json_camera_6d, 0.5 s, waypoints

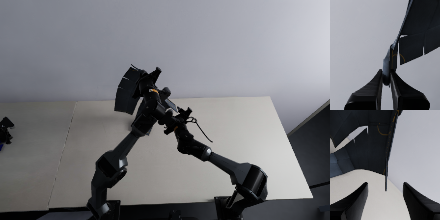R 46 16 917, -15 -50 85, 68 -68 -27, 60. L -91 -153 806, -22 -68 70, -68 62 39, 11. Camera 1079, 0 -56 -83
{"right": {"position": [0.046, 0.016, 0.917], "rotation": [-0.714, -0.543, -0.442, 0.683, -0.677, -0.273], "gripper": 0.060}, "left": {"position": [-0.091, -0.153, 0.806], "rotation": [0.700, 0.394, 0.596, -0.681, 0.620, 0.391], "gripper": 0.011}}

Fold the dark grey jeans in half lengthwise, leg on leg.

{"right": {"position": [0.040, -0.005, 0.959], "rotation": [-0.710, -0.551, -0.439, 0.690, -0.668, -0.278], "gripper": 0.060}, "left": {"position": [-0.091, -0.153, 0.806], "rotation": [0.699, 0.395, 0.596, -0.681, 0.619, 0.390], "gripper": 0.000}}
